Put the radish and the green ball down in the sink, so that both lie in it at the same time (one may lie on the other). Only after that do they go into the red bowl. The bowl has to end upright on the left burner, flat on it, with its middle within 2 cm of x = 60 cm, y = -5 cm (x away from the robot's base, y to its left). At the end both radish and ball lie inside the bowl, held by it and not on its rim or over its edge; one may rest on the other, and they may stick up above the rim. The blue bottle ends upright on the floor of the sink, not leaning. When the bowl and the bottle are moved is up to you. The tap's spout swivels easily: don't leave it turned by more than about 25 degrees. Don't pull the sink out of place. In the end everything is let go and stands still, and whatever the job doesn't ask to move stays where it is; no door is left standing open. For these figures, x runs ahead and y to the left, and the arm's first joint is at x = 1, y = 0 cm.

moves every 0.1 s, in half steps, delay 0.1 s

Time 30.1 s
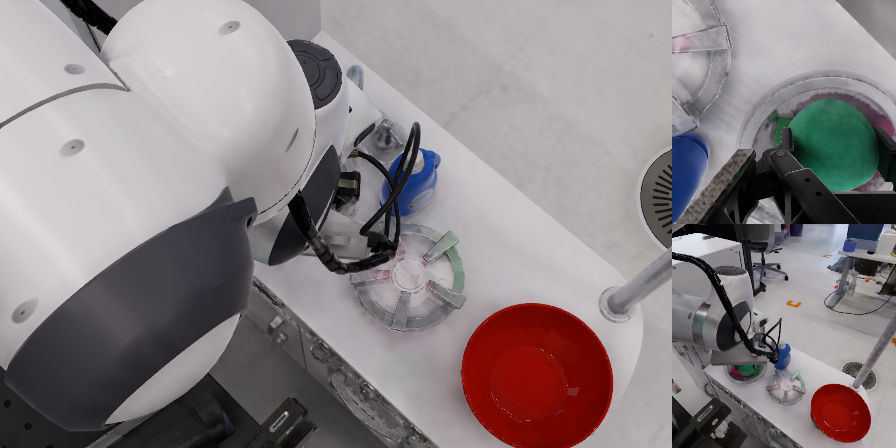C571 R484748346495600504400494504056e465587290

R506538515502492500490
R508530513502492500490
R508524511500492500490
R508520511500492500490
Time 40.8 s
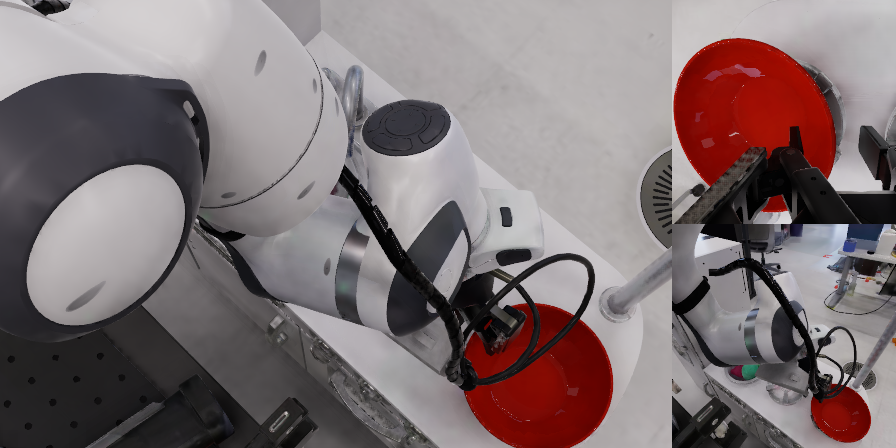C571 R535740307528592473431539562045e459587296

R513520508
R511520506
R508520503500500498460
R506516501500500498460
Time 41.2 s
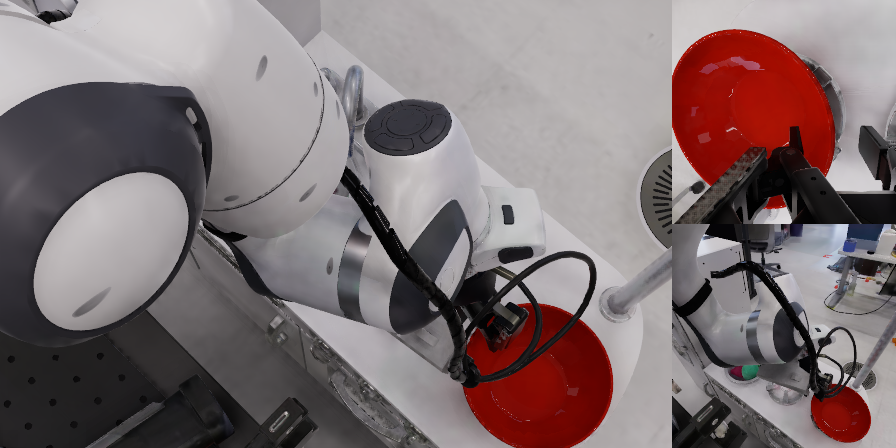C571 R536741308528592474431539562044e459589295

R504510499500500498460
R504502499500500498468
R504496499500500500478
R504492499500502500488
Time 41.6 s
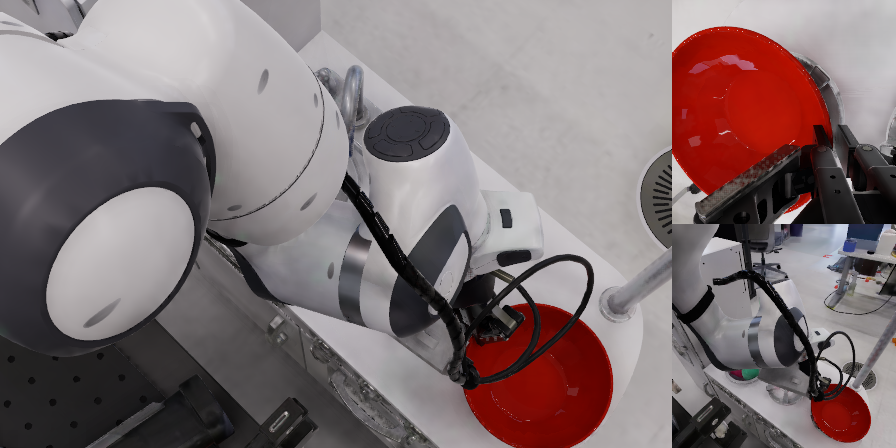C571 R537744308529592474431539561009e459592295

R502494498500502500494
R498496498500500500494
R496496499500500500494
R496496499
R496496499
R496496499
R496496499
R494466501
R490436503
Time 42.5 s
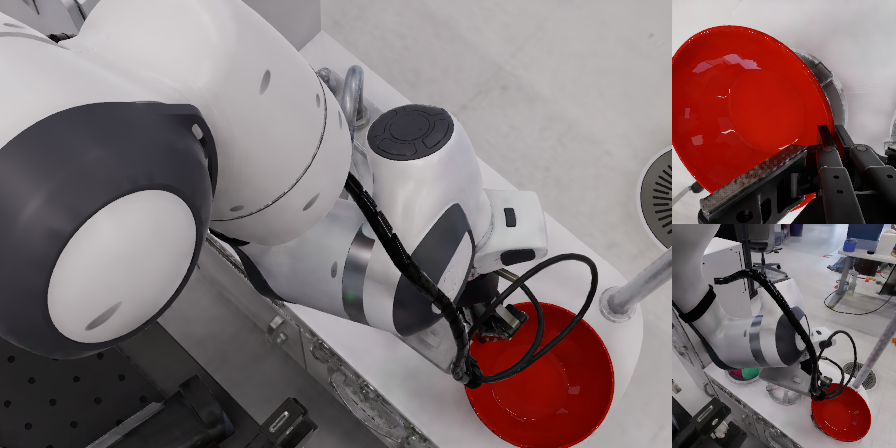C571 R538743308529592474432539562006e459591295

R490438503
R490448503
R492466501
R493480497
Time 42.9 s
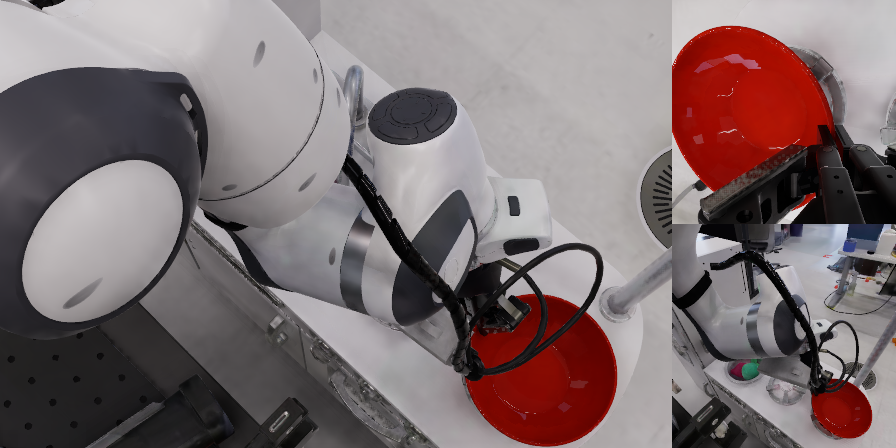C571 R537737309529592474432538563006e458586296

R497490496
R502496498
R504498501
R507500503
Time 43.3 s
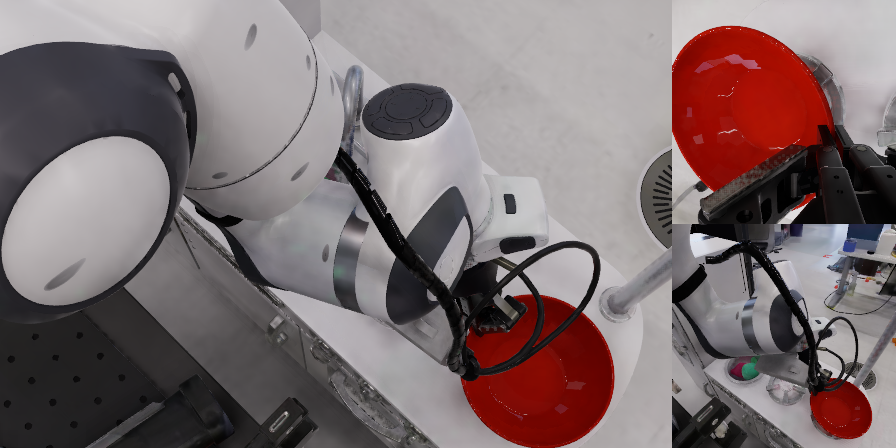C571 R536736308528592474432539562006e458583297

R505500503
R505500503
R505502503
R503502504
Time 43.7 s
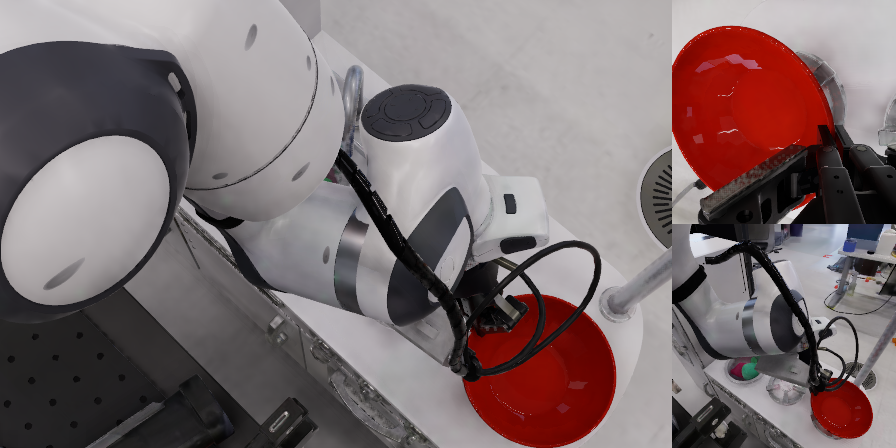C571 R536735309529592474431539561006e458583297

R503502504
R503502504
R503502504
hold
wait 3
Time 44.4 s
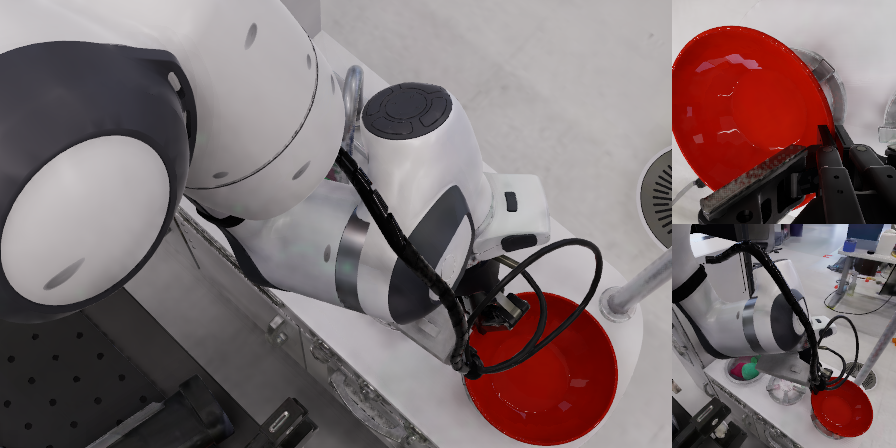C571 R536735309529592474431539561006e457583297

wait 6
R478502517
R455502537
R451502540
R436500548
R428498547
R420496550
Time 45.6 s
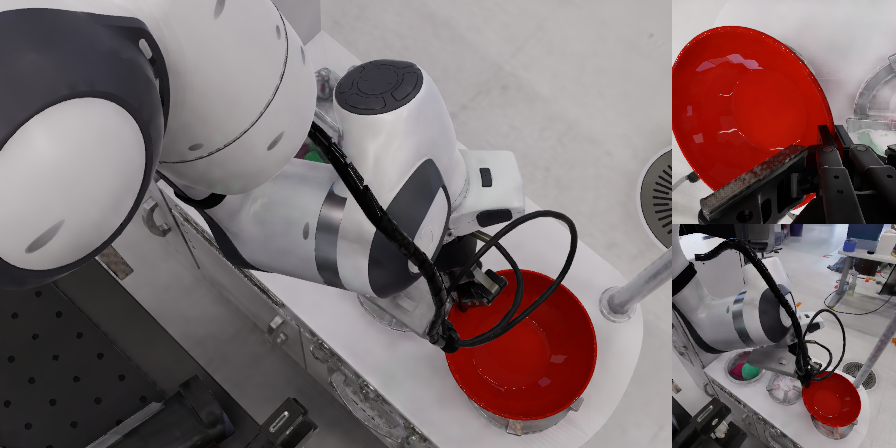C571 R530736316530592475430539561006e454583300

R438494533
R437492536498506500495
R433492538498506500495
R426490545498506502495
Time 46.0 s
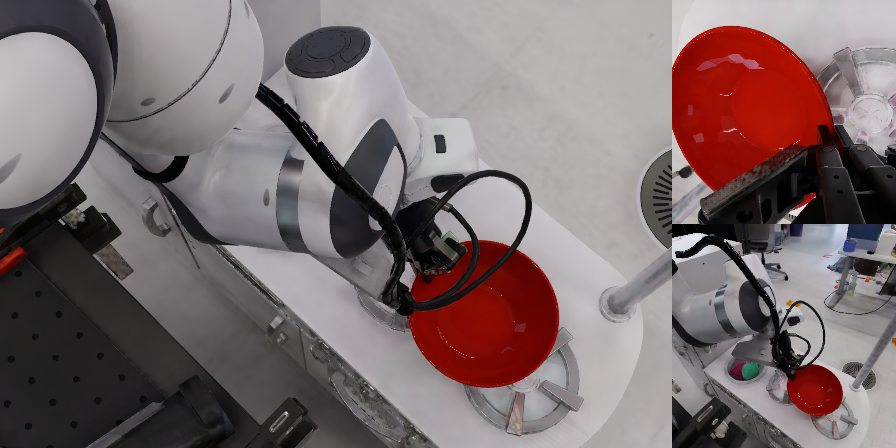C571 R522737324530592475430539560006e448583304

R438490533498506502495
R441492537498508502495
R447494536500508502495
R449496538500508502495
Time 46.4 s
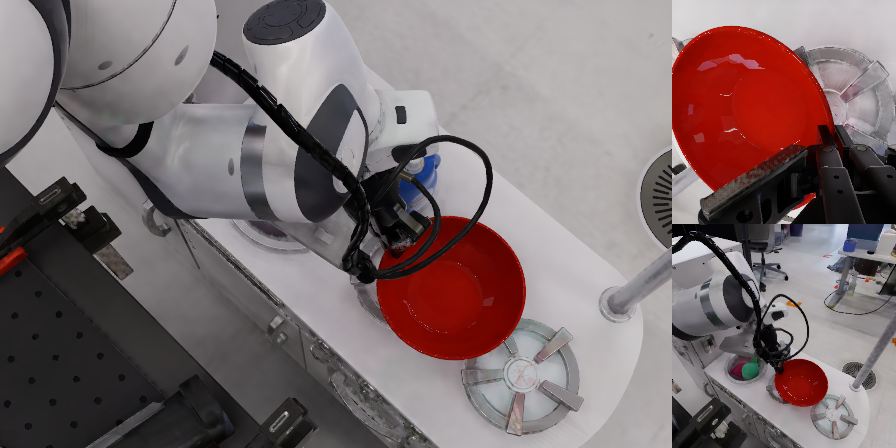C571 R513737331531592475430540559006e443583307

R460496532500508502495
R468502527500508502495
R475508522500506502495
R478514517500506502495
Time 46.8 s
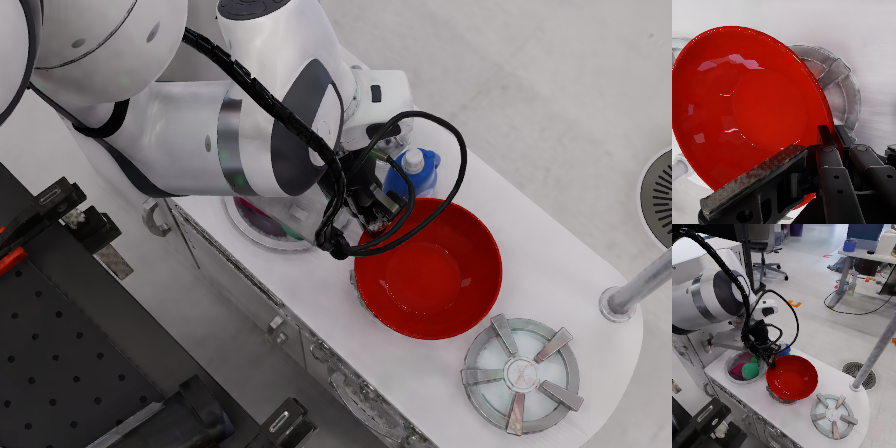C571 R508737336530592475430539560006e440583309

R482516513500506500495
R487516508500506500495
R490512503500506500495
R492508501
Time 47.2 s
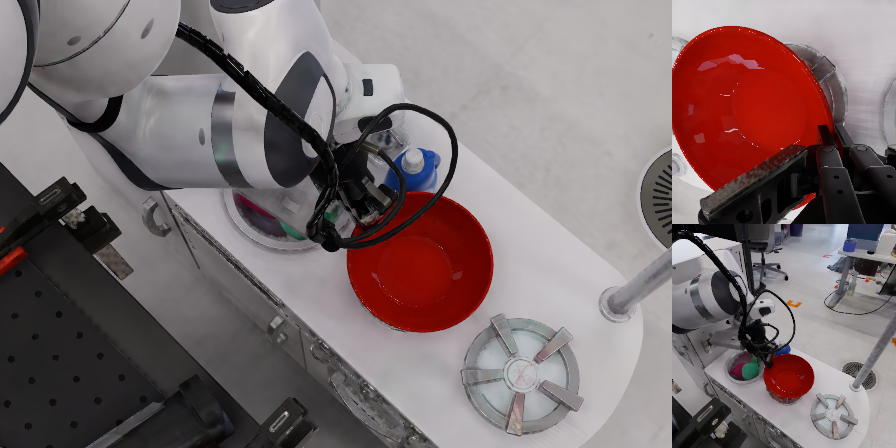C571 R506739338530592475430539560006e439584309

R494504501500506500495
R494510501
R494514501
R494516501
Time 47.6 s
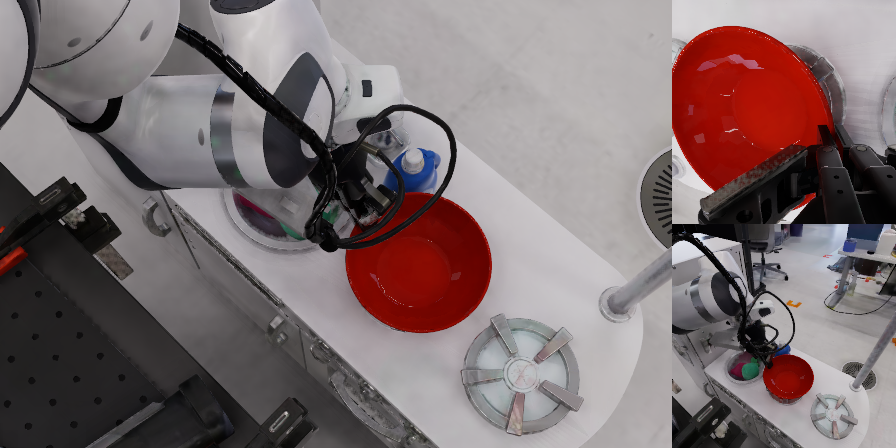C571 R506739338530592475431539561006e439585309

R496520501
R496522501
R496520501
R496514501
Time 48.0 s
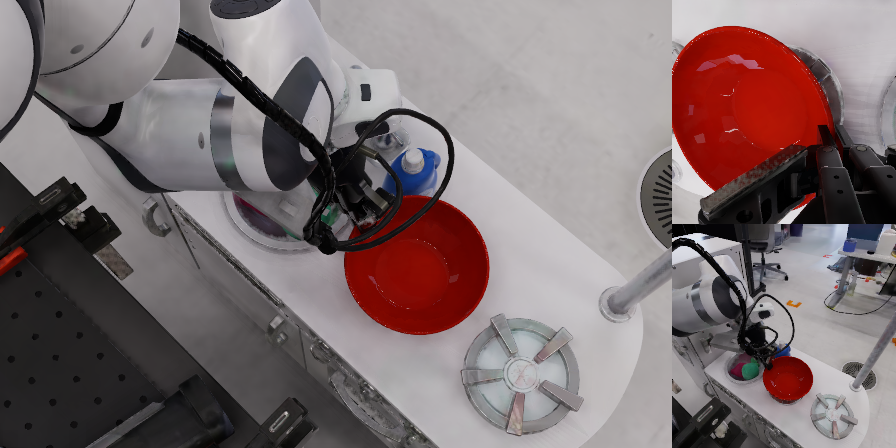C571 R506742338530592475431539561006e439587309

R498508500
R498504500
R498504500
R498504500
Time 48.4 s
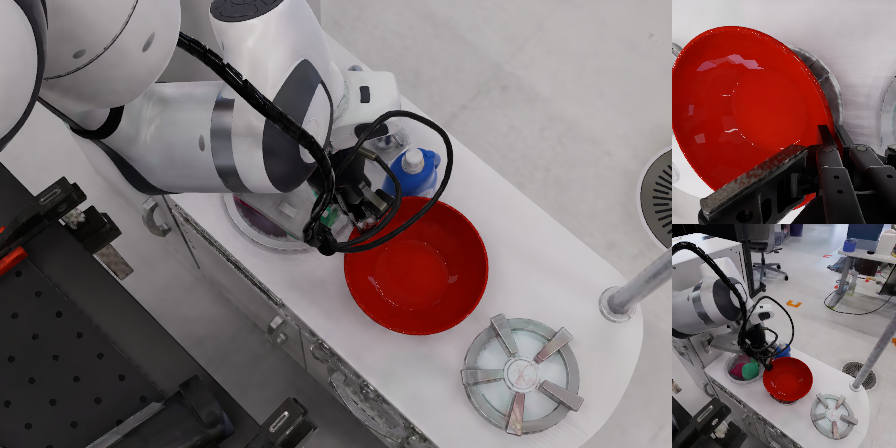C571 R506743339530592475431539561006e439588309

R498504498
R498504498
R496504499
R496504499
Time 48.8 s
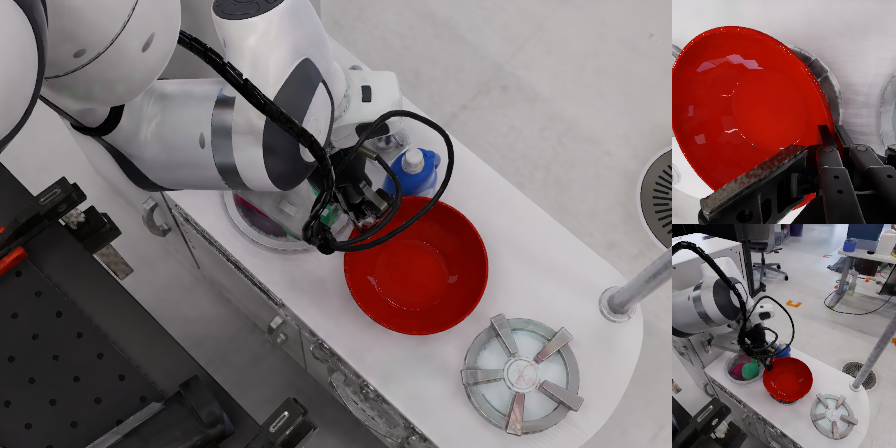C571 R506743339529592474432539562006e439588309

R495504497
R495504497
R498502498
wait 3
R500502498498500500527
R500502498498500500527
R500500500500500500525
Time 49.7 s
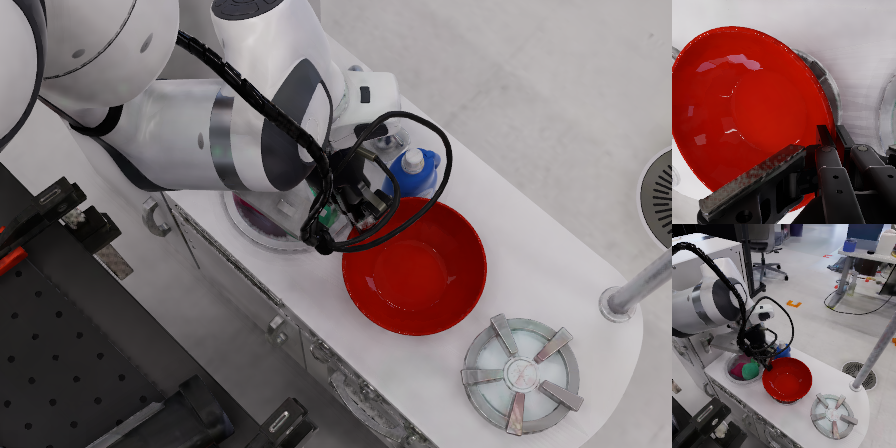C571 R505743338529592474432539562012e438589309

R503496504500498500515
R507492507502498500506
R507490507
R507492505
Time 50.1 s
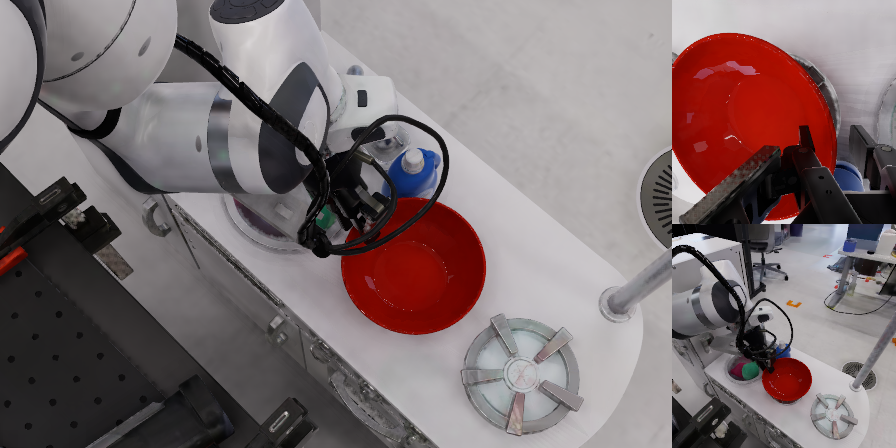C571 R505744338529592474432539562032e438589309

R504494501
R504494499
R504494497
R502494498
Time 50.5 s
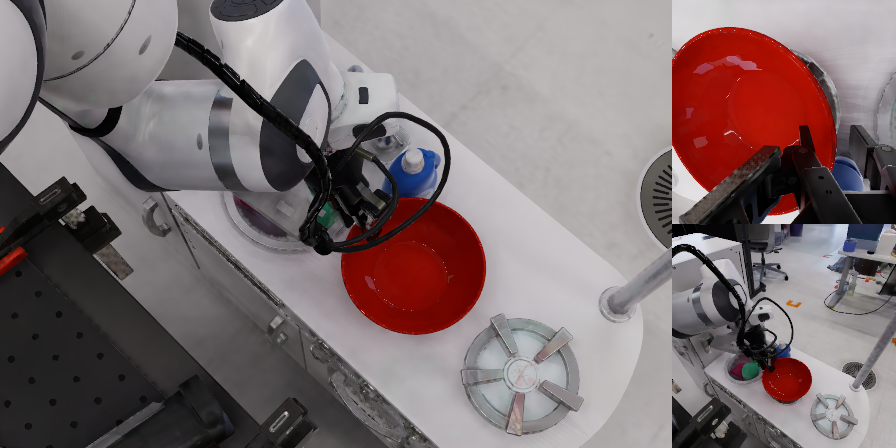C571 R505744339529592474432539562032e438589309

R500496498
R493472505
R486448512
R476442514501494504500
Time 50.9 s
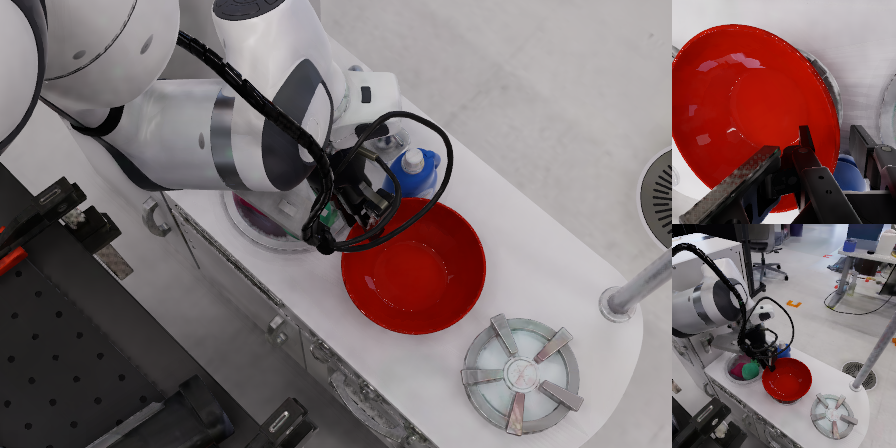C571 R506742339529592474432539562032e438587309

R465444511501488506500
R458458504502476512509
R456474500503466518509
R455484497505460521513
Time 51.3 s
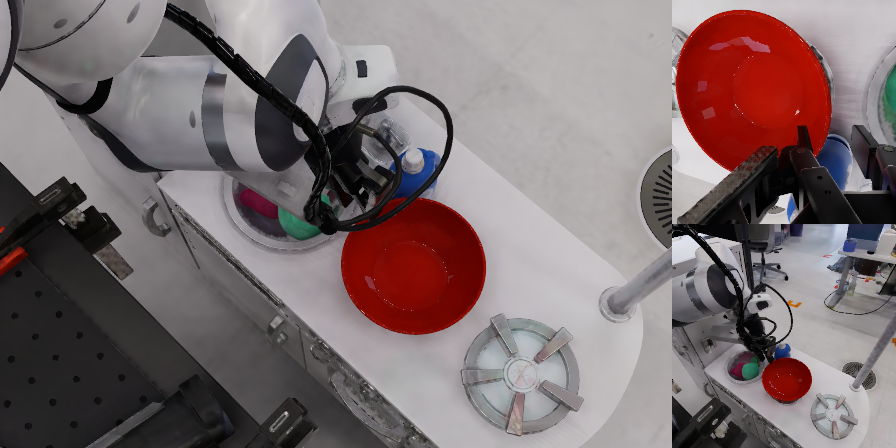C571 R503735342529593478425536555041e439581309

R457490496506458525506
R459490498508456525511
R460490500508456525506
R460490502508456525511
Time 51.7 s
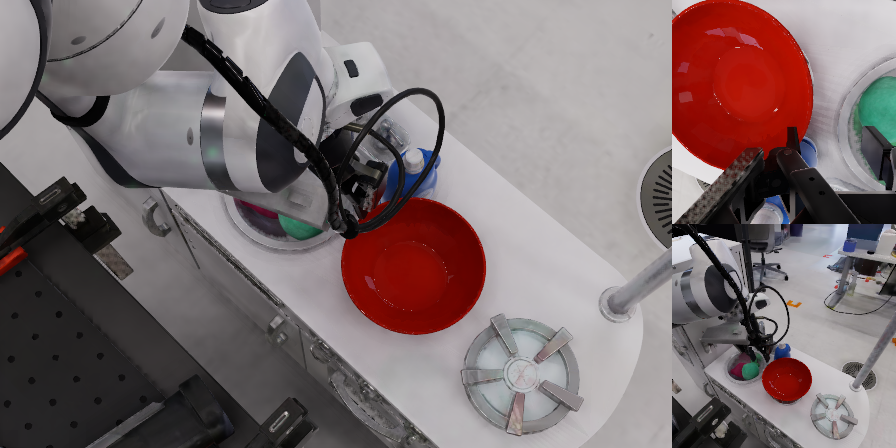C571 R499735343523596485412527540051e444577306

R458492502508456525506
R458494504507456523511
R460494506507454523506
R462498506507454523511
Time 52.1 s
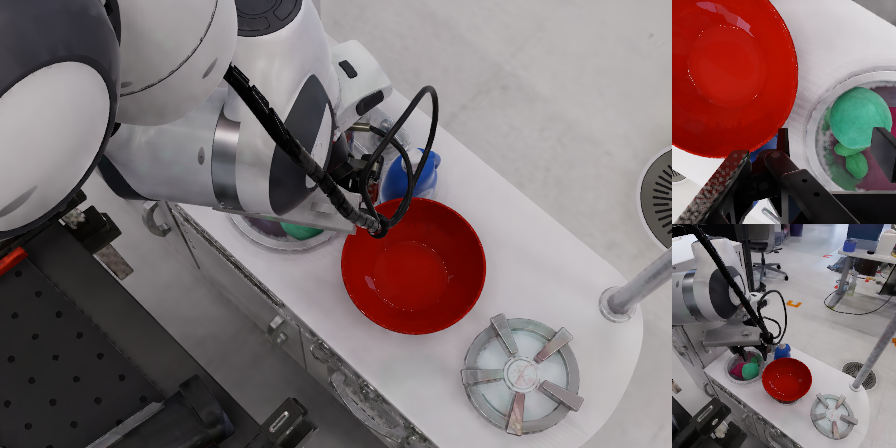C571 R495735343514599492403515519064e452574301

R465500507509454523506
R467504507507460521510
R466510505507466519500
R469522507502478514500
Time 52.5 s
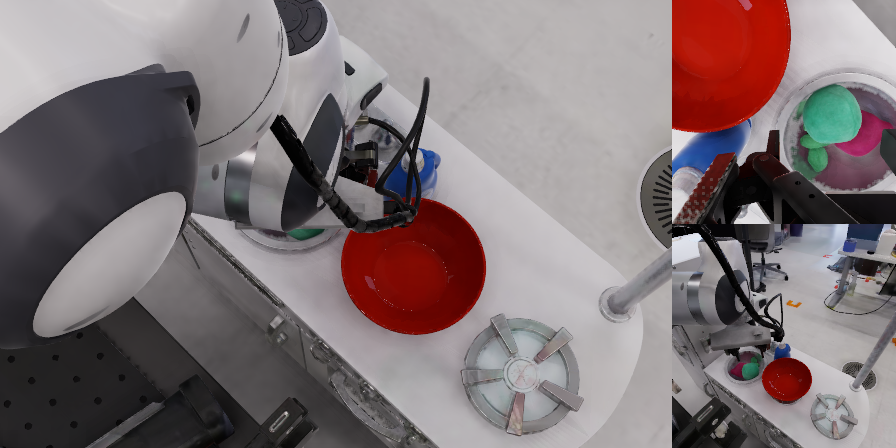C571 R491734345504600499400504497074e460574294

R469532509499488508500
R471540510499494504500
R474542514
R482542515
